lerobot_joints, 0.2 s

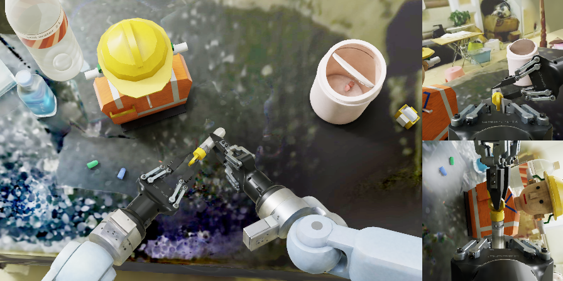R joints -35 40 -40 112 -22 -31 10, 502 -53 148, 84 42 -34, 41 -8 91, 20. L joints 50 -44 14 -111 -28 13 5, 465 -4 172, 62 -71 -34, -78 -61 -14, 19. Camera 160 19 1231, 30 -6 -95, -19 -98 0
{"right_j1.pos": -34.8, "right_j2.pos": 39.5, "right_j3.pos": -40.3, "right_j4.pos": 111.5, "right_j5.pos": -21.6, "right_j6.pos": -31.1, "right_j7.pos": 9.8, "right_grip.pos": 19, "left_j1.pos": 50.1, "left_j2.pos": -44.1, "left_j3.pos": 13.7, "left_j4.pos": -111.5, "left_j5.pos": -28.5, "left_j6.pos": 12.7, "left_j7.pos": 5.3, "left_grip.pos": 19}

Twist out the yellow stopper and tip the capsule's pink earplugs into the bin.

{"right_j1.pos": -34.8, "right_j2.pos": 39.5, "right_j3.pos": -40.3, "right_j4.pos": 111.5, "right_j5.pos": -21.6, "right_j6.pos": -31.1, "right_j7.pos": 9.8, "right_grip.pos": 0, "left_j1.pos": 49.5, "left_j2.pos": -44.8, "left_j3.pos": 14.0, "left_j4.pos": -110.6, "left_j5.pos": -28.7, "left_j6.pos": 12.7, "left_j7.pos": 5.9, "left_grip.pos": 0}
